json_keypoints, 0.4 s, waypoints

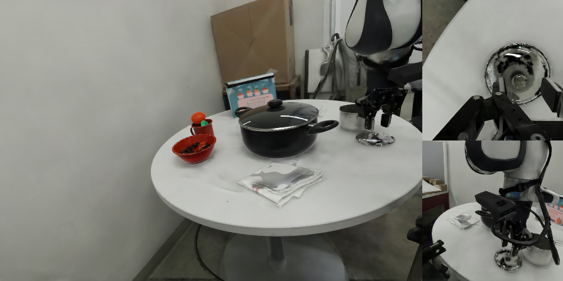R 378 -210 49, 0 0 -100, 47 88 0, 42. Camera 184 462 345, 79 -47 -40, -58 -79 -21
{"arm": {"points": [377.9, -210.3, 168.9, 363.3, -237.5, 48.8, 392.2, -182.7, 48.9]}}

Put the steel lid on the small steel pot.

{"arm": {"points": [379.8, -211.7, 141.8, 365.1, -238.9, 21.9, 393.9, -184.3, 21.8]}}
